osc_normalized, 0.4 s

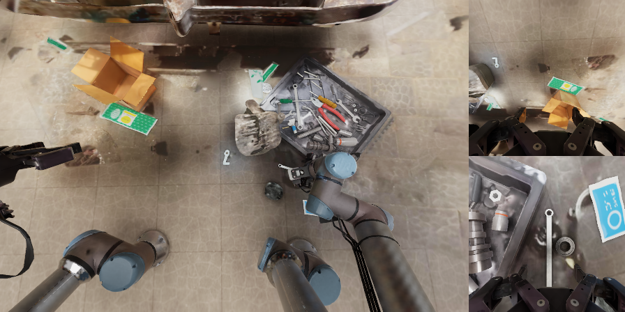R 374 -331 32, 0 0 -100, -96 27 0, 88. L 377 386 426, 49 -2 -87, -1 100 -2, 87. Camera 309 -42 814, 16 3 -99, 5 -100 -2

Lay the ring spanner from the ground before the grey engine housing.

[0.001, 0.002, -0.001, 0.005, -0.002, -0.002, -1.00, 0.000, 0.000, 0.000, 0.000, 0.000, 0.000, -0.99]
